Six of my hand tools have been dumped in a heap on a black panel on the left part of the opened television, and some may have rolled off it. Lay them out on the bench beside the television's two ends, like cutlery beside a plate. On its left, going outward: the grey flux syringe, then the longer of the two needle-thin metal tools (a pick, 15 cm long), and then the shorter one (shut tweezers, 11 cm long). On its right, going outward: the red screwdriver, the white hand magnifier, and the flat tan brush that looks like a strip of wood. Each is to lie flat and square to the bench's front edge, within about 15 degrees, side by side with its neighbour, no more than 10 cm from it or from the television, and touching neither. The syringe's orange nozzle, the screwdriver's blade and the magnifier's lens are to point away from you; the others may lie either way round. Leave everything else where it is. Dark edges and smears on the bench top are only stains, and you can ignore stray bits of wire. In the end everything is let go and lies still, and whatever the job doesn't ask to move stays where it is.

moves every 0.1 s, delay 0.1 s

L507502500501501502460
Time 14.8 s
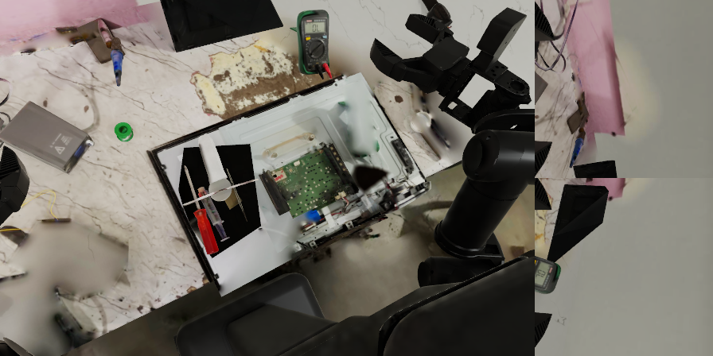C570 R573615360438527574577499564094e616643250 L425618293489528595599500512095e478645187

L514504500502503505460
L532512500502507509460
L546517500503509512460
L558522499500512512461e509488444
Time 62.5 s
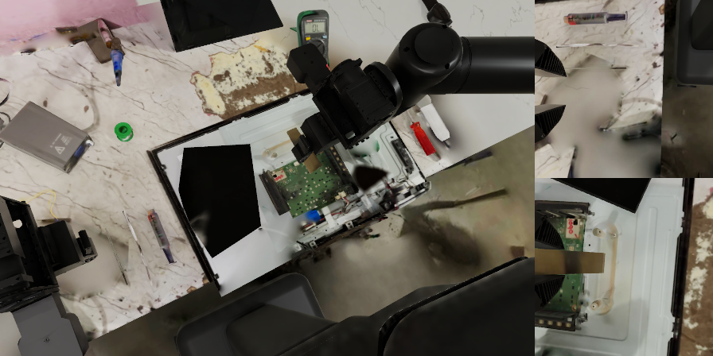C570 R553655312500600501585500553026e632572308 L453646257498600503410500456030e421574185

R565500528500503501490
R566500528500503500490
R566500529
R566500529501503500490
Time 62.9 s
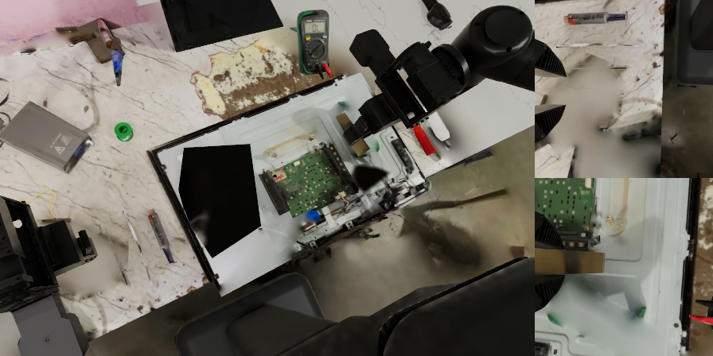C570 R580655323499600501586500551026e649571297 L453646257498600503410500456030e421574185

R566499530501504500490
R566499529500503500490
R566498530501503500490
R566498530501503501490
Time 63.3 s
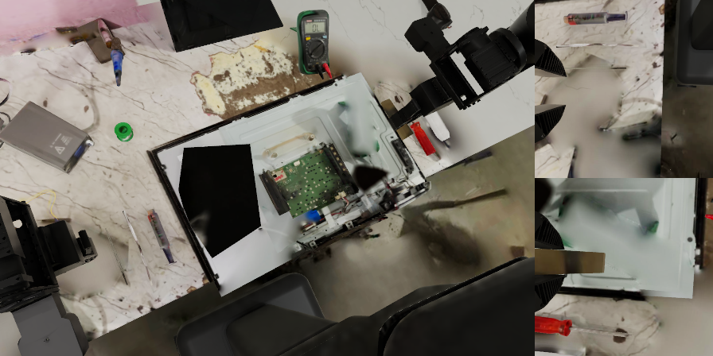C570 R608655335500600501587500549026e657570289 L453646257498600503410500456030e421574185

R565498529500503501490
R565499529500504500490
R564501528501503500490
R561509524
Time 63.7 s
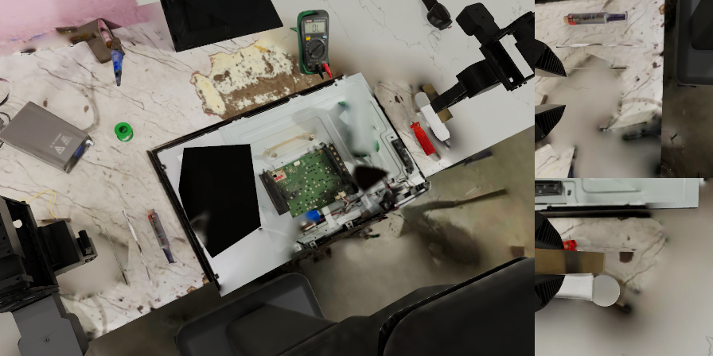C570 R635655348499600502589500546026e660570286 L453646257498600503410500456030e421574185

R559515523500502500490
R547527516
R533534509
R516533502
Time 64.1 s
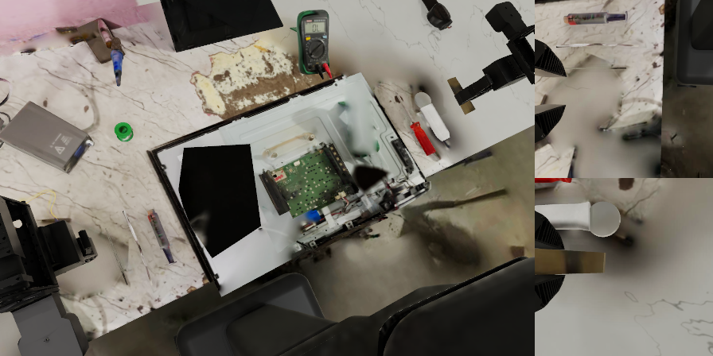C570 R655663358498600504590500544026e659571287 L453646257498600503410500456030e421574185

R508530498
R502522498
R502514497e498509501
R501506498e500507499
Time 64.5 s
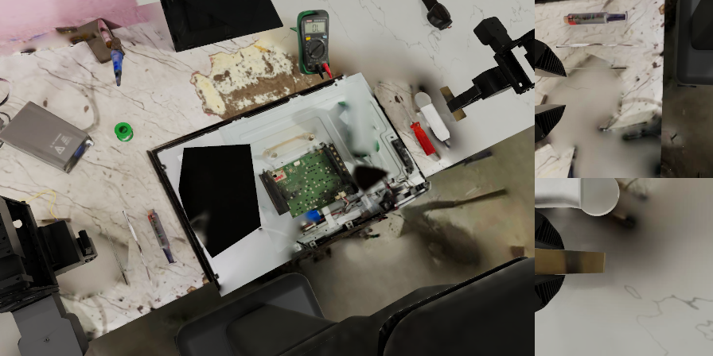C570 R658673358499600503590500544026e657574289 L453646257498600503410500456030e421574185

R499503498
hold
hold
hold
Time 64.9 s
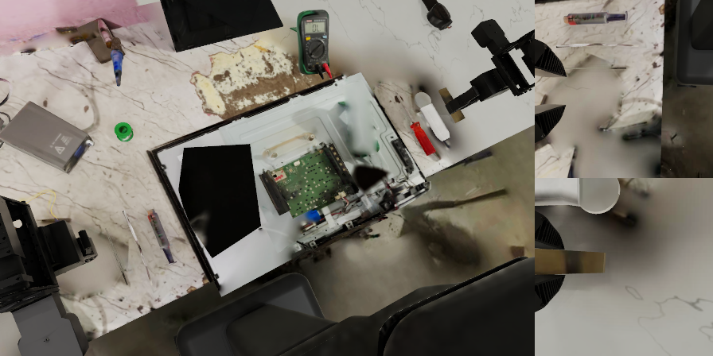C570 R658674358499600503590500544026e657575289 L453646257498600503410500456030e421574185

hold
R500499500500500501518
R500499500500500501518
R501491500500500500515
R500483500500500500507
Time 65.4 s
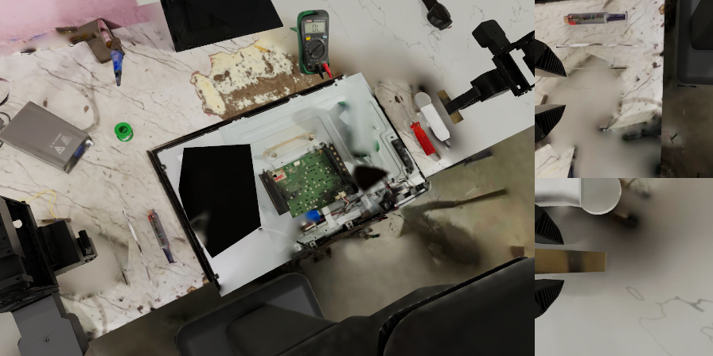C570 R658673358499600502590500544039e658575288 L453646257498600503410500456030e421574185

R499460502
R499443503
R502441508
R505448508
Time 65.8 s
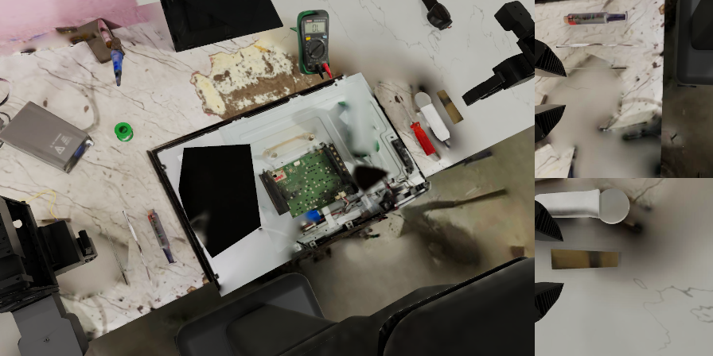C570 R660656358499600501590500544043e660572286 L453646257498600503410500456030e421574185

R509471508
R511492509
R509501504
R503500501
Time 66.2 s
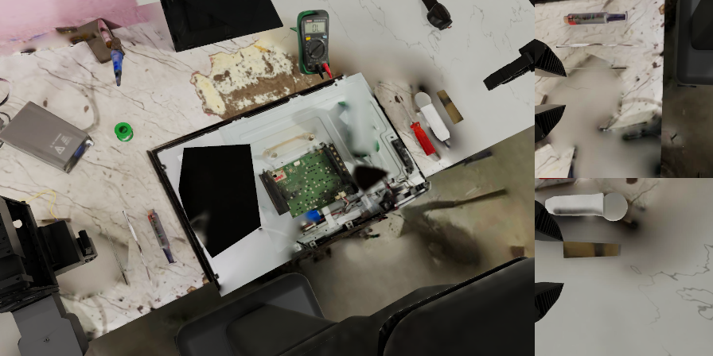C570 R663646361498600502590500544043e660570286 L453646257498600503410500456030e421574185

hold
hold
hold
hold
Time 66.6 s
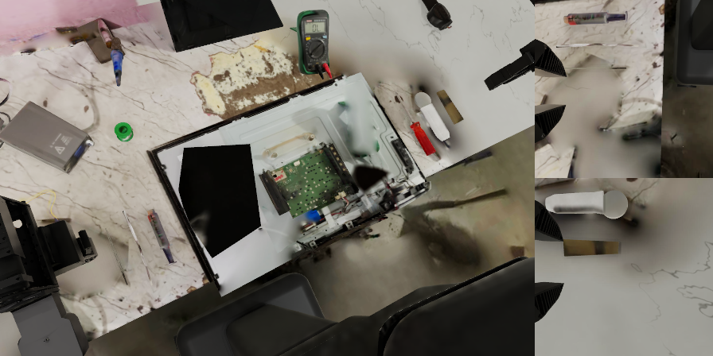C570 R664646361498600502590500544043e660570286 L453646257498600503410500456030e421574185

hold
hold
hold
hold
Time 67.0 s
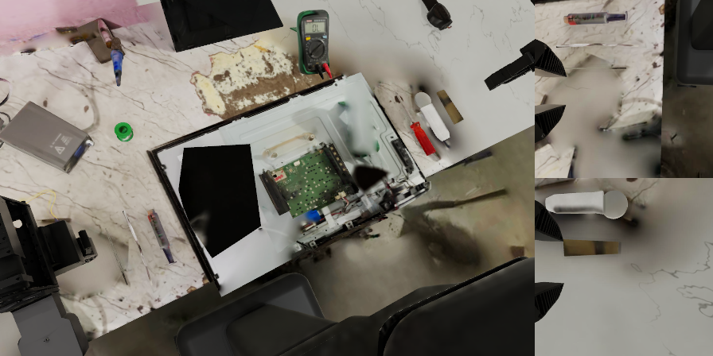C570 R664646361498600502590500544043e660570286 L453646257498600503410500456030e421574185

hold
hold
hold
hold
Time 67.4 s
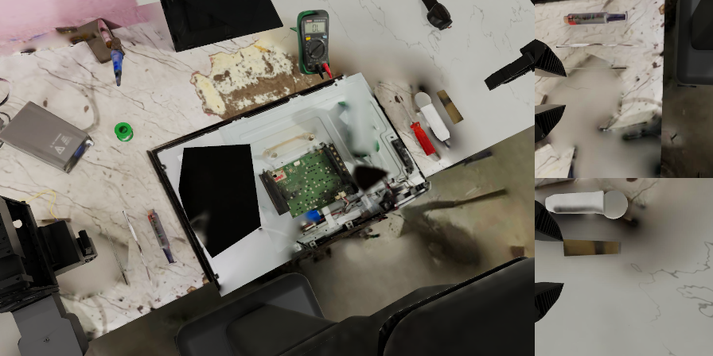C570 R664646361498600502590500544043e660570286 L453646257498600503410500456030e421574185

done
